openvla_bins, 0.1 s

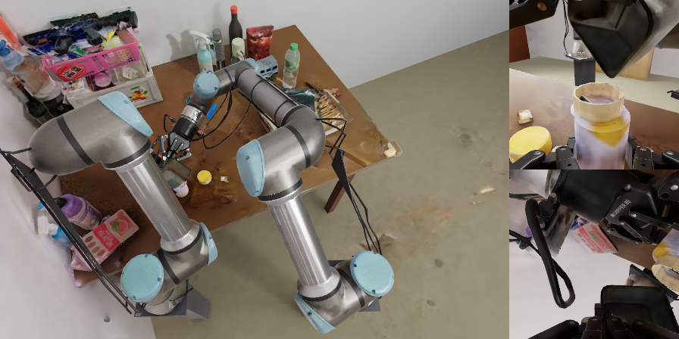R -299 -14 1005, -45 87 -19, 71 48 51, 4. L -278 63 1127, 76 64 6, -57 71 -40, 52. Camera 1055, 0 -49 -87

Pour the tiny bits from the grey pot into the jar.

128 128 124 136 128 128 0 128 128 128 128 128 128 37
